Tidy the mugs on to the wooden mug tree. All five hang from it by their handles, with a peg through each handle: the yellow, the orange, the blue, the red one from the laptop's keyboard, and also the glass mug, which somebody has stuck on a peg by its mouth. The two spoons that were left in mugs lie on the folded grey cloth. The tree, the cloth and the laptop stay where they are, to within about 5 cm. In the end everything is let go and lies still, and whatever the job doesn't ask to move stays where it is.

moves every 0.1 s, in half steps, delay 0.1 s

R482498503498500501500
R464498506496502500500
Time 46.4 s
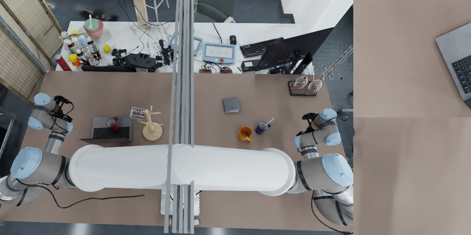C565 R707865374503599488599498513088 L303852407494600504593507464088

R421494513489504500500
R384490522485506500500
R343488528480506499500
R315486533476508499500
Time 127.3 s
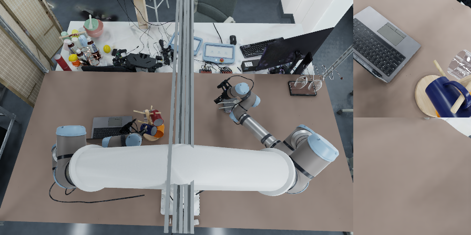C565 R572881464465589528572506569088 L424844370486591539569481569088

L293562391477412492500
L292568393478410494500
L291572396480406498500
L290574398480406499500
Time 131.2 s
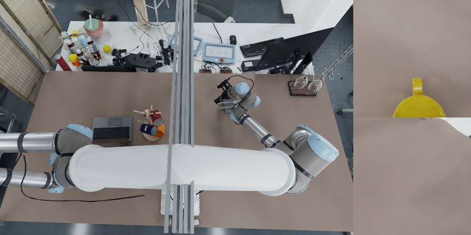C565 R572881464465589528572506569088 L326895321465592485461500592088

L493536494
L498524496
L501516497
L504510498
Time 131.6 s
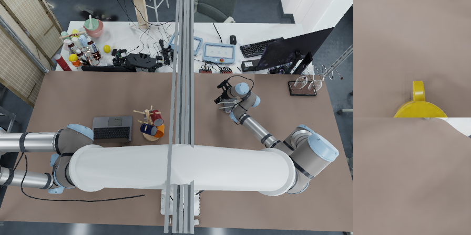C565 R572881464465589528572506569088 L324899321465592485461500592088

L504506498
L504504498
L504502500
L504502500
L504500500
hold
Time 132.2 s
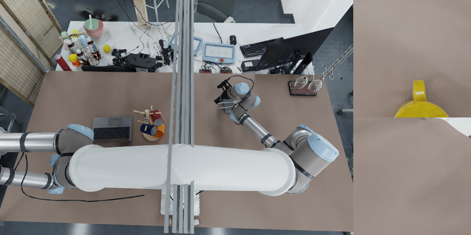C565 R572881464465589528572506569088 L325900321465592485461500592088

hold
hold
L500500500500500500460
L500498500500500500460
L500498500500500500460
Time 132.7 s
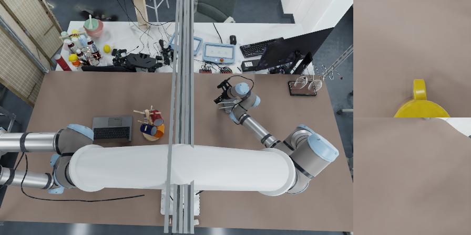C565 R572881464465589528572506569088 L325900321465592485461500592088

L500496500
L500478500500500500460
L498460501500500500460
L508432510500512500460
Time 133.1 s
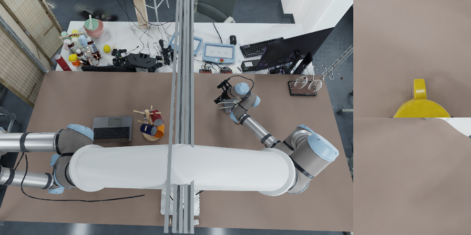C565 R572881464465589528572506569088 L325898321465593485461500592070

L518412518500524500460
L542382539501548497490
L562358557501568497490
L582340579502588499490
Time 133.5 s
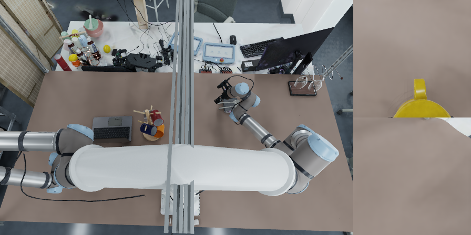C565 R572881464465589528572506569088 L329887324465593490473500596070

L595328593504602500490
L604328606507610501490
L611328617510616503490
L614338624514618503490
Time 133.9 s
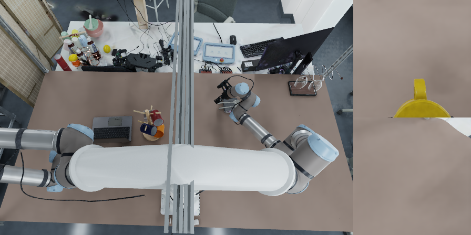C565 R572881464465589528572506569088 L341867335465593507516498599070

L617346631519618503490
L620360639525618503490
L622372644529616503490
L625386652538614504490
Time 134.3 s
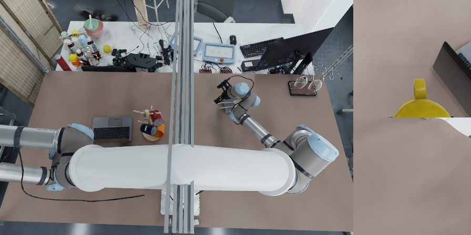C565 R572881464465589528572506569088 L355849351474592531561491579070

L627400655544612506490
L630416658553608508490
L635430659558604511490
L635446659566598514490
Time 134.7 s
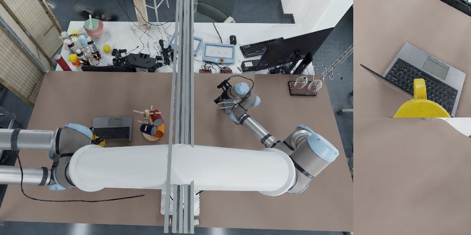C565 R572881464465589528572506569088 L371838370493583555590481539070

L638458657573594515490
L639470653579588519490
L641480648585584521490
L639488638585576523490
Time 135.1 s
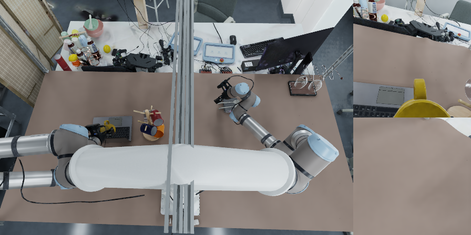C565 R572881464465589528572506569088 L388833388516563576598482495070

L637494628586568525490
L622498608578556522490
L611500591571546520490
L588502567556534516490
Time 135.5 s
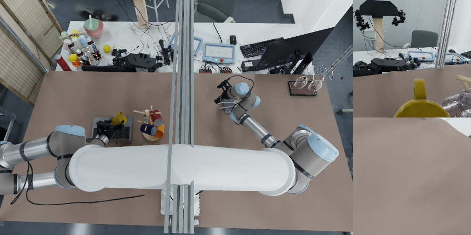C565 R572881464465589528572506569088 L404833403534537586593498464070

L571502551545526514490
L553502534530516509490
L540504523520510507490
L525504513512506504490
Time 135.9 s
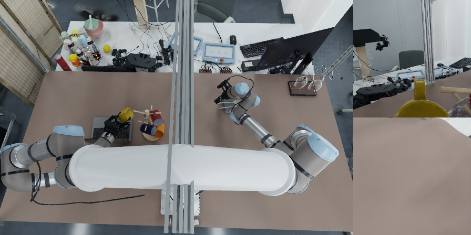C565 R572881464465589528572506569088 L413833409542524588589510455070

L514502507507504501490
L506502504
L502502504
hold
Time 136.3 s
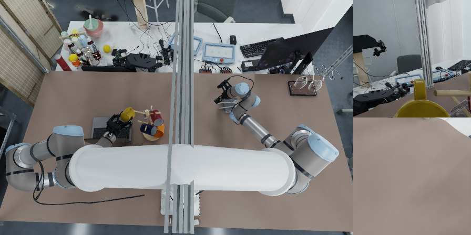C565 R572881464465589528572506569088 L414833409543522588588512454070

hold
hold
hold
hold
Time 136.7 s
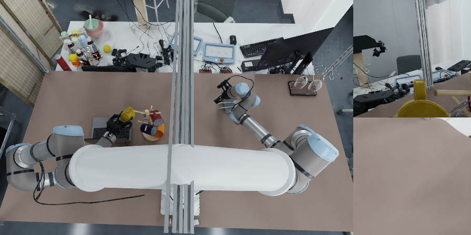C565 R572881464465589528572506569088 L414834410543522588588512454070

hold
L507502501
L516506502
L524510501
L530512500
L536514498
L539516495
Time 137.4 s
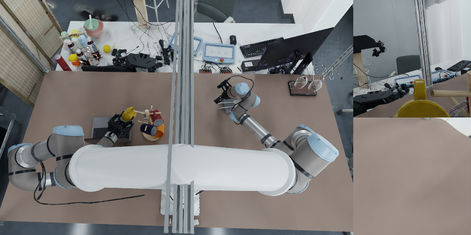C565 R572881464465589528572506569088 L417835410543522588588512454070

L541516494
L541516494
L541516494
L541516494
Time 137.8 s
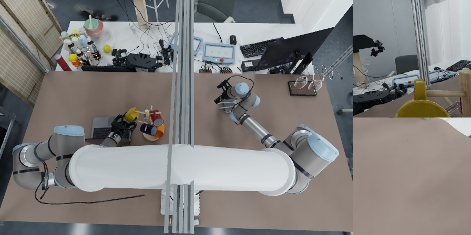C565 R572881464465589528572506569088 L422836410543522588588512454070

L539518495
L539520495
L531522496
L522522495
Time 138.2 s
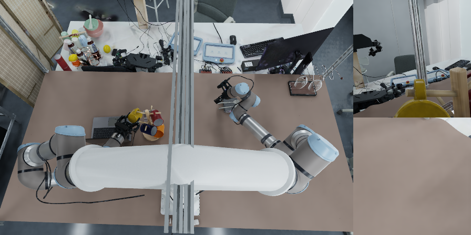C565 R572881464465589528572506569088 L427838409543522588588512454070

L514516497
L507512497
L506506498
L504504498
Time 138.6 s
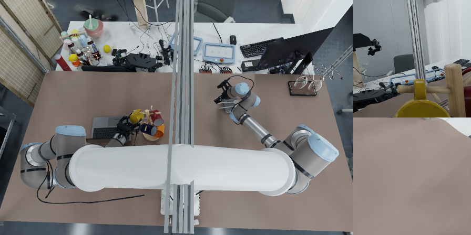C565 R572881464465589528572506569088 L428840409543522588588512454070

hold
hold
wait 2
L499500498499500498518
L499500498499500498518
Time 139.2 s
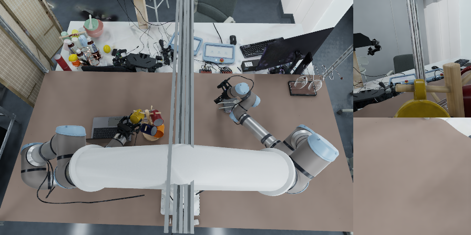C565 R572881464465589528572506569088 L428841409543522588588512454070

L499500498499500498518
L497500499500500500518
L497500499500500500515
hold
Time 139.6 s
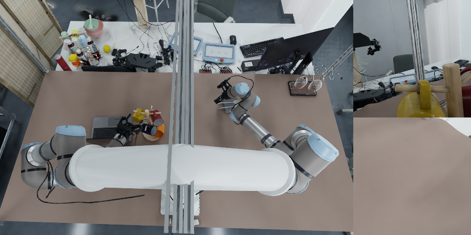C565 R572881464465589528572506569088 L428840409543522587588511454088

L491496482
L482492466
L471484440
L460478419
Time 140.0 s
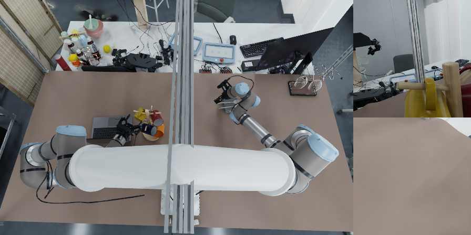C565 R572881464465589528572506569088 L427840406543522587588511454088

L456476410
L456474408
L461478421
L467480436
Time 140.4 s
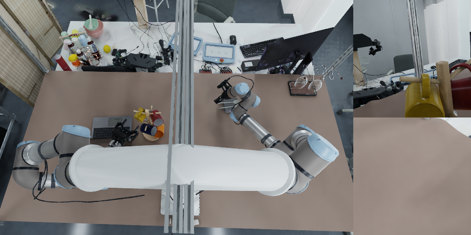C565 R572881464465589528572506569088 L422838395543522587588511454088

L476486452
L483488464
L488492477
L495494487
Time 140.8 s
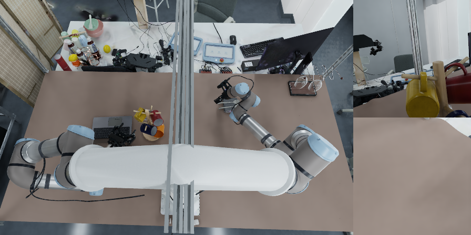C565 R572881464465589528572506569088 L419836389543522587588511454088

L497496493
hold
hold
hold
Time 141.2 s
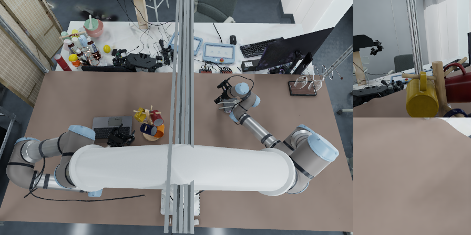C565 R572881464465589528572506569088 L418836389543522587588511454088

hold
hold
hold
hold
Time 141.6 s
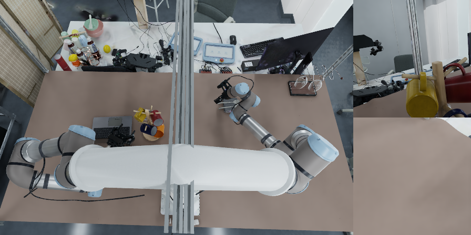C565 R572881464465589528572506569088 L418835388543522587588511454088

hold
hold
hold
hold
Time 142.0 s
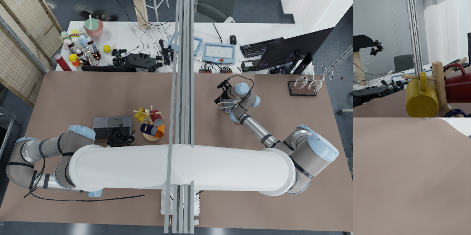C565 R572881464465589528572506569088 L418835388543522587588511454088

hold
hold
hold
hold
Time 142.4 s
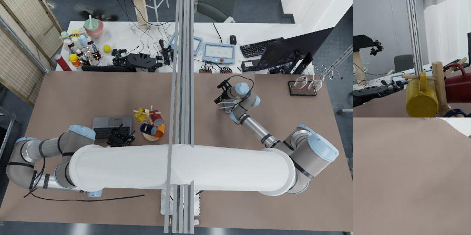C565 R572881464465589528572506569088 L418835388543522587588511454088

done
